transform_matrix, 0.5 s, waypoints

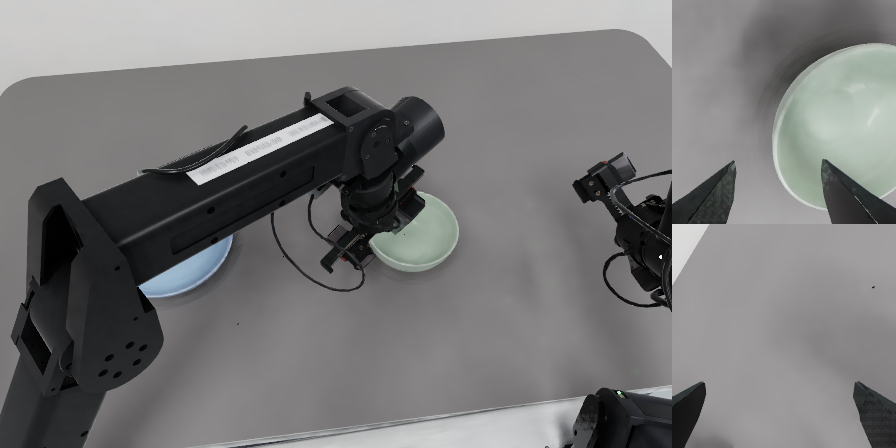R 261 -391 141, 75 -26 -61, -64 -52 -56, 89. L 291 -107 87, 14 -19 -97, 57 -79 23, 48. Camera -43 1 612, 58 -8 -81, -14 -99 0
right matrix: 0.171 -0.640 0.749 0.261 -0.812 -0.522 -0.261 -0.391 0.558 -0.563 -0.609 0.141; gripper: 0.089
left matrix: 0.810 0.570 0.137 0.291 0.586 -0.788 -0.188 -0.107 0.001 0.232 -0.973 0.087; gripper: 0.048

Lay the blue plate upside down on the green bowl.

right matrix: 0.158 -0.628 0.762 0.261 -0.804 -0.530 -0.270 -0.395 0.573 -0.570 -0.588 0.145; gripper: 0.090
left matrix: 0.811 0.571 0.130 0.286 0.585 -0.792 -0.173 -0.100 0.005 0.216 -0.976 0.103; gripper: 0.055
